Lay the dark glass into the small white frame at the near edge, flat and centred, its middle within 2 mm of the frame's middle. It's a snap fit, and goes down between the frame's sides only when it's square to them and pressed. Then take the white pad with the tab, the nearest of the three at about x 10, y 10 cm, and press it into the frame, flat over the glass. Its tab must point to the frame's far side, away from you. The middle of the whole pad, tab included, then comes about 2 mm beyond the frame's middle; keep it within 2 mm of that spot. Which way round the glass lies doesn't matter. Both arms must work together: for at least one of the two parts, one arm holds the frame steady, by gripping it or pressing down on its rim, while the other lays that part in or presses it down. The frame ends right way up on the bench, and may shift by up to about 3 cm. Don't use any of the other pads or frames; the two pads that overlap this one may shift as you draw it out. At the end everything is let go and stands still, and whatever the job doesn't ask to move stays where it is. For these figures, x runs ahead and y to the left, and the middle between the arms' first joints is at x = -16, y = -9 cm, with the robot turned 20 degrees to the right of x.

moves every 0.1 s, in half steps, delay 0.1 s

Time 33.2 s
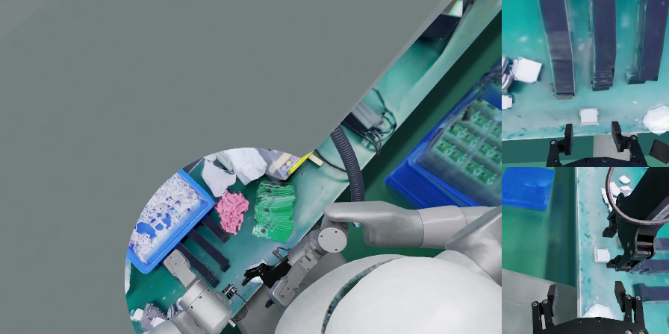C575 R504744234438559448427480565071e625696269 L484749230504600496567500574049e428654182

hold
hold
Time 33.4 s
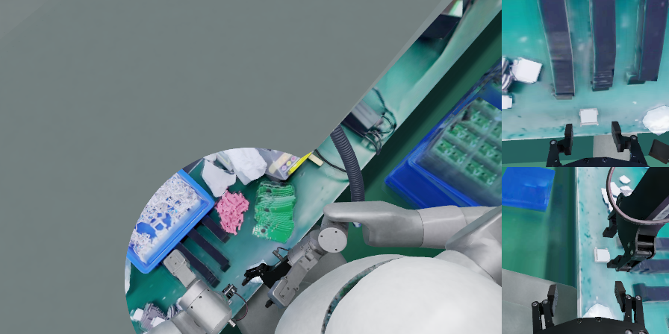C575 R504744234438559448427480565071e625696269 L484749230504600496567500574049e428654182

hold
hold
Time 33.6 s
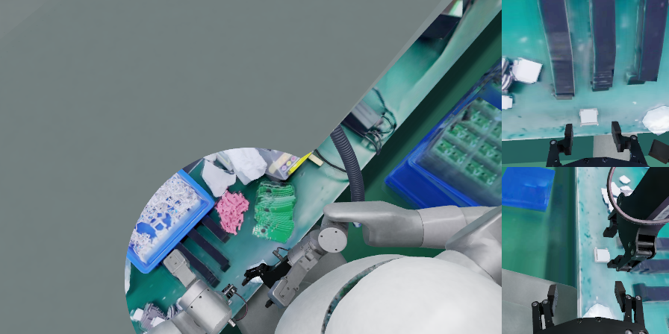C575 R504744234438559448427480565071e625696269 L484749230504600496567500574049e428653182

hold
hold
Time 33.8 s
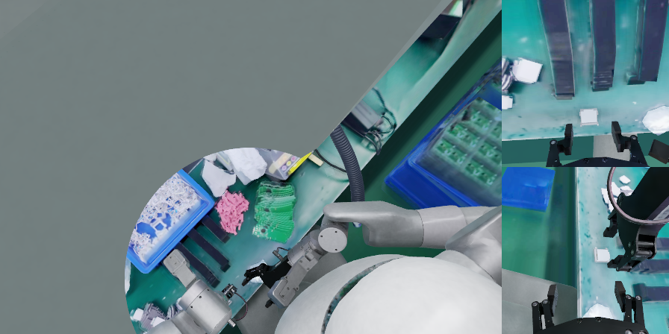C575 R504744234438559448427480565071e625696269 L484749230504600496567500574049e428653182

hold
hold
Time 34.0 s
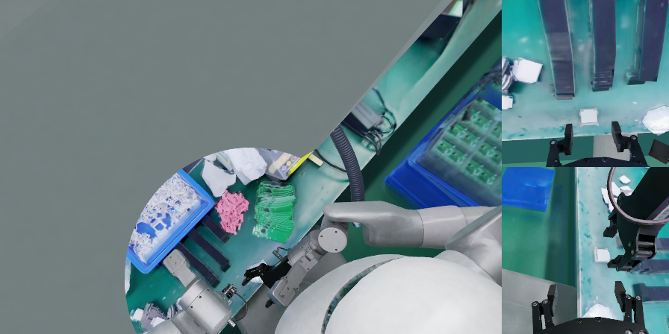C575 R504744234438559448427480565071e625696269 L484749230504600496567500574049e428653182

hold
hold
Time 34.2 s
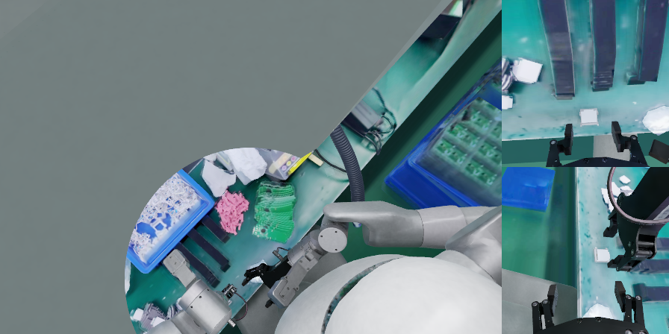C575 R504744234438559448427480565071e625696269 L484749230504600496567500574049e428653182

done
